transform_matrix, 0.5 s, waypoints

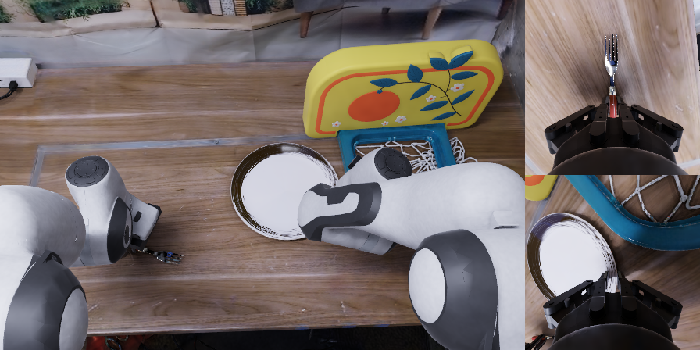R 545 -212 25, 17 19 -97, -62 -74 -26, 18. L 495 239 20, -1 1 -100, -93 36 1, 13. Camera 86 -37 1042, 49 -2 -87, -4 -100 0
right matrix: 0.766 -0.621 0.168 0.545 -0.643 -0.741 0.193 -0.212 0.005 -0.256 -0.967 0.025; gripper: 0.018
left matrix: -0.359 -0.933 -0.007 0.495 -0.933 0.359 0.010 0.239 -0.007 0.010 -1.000 0.020; gripper: 0.013

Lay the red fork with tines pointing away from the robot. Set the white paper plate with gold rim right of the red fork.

right matrix: 0.814 -0.508 0.283 0.543 -0.581 -0.710 0.397 -0.212 -0.001 -0.488 -0.873 0.047; gripper: 0.000
left matrix: -0.359 -0.933 -0.012 0.494 -0.933 0.359 0.008 0.238 -0.003 0.015 -1.000 0.042; gripper: 0.000
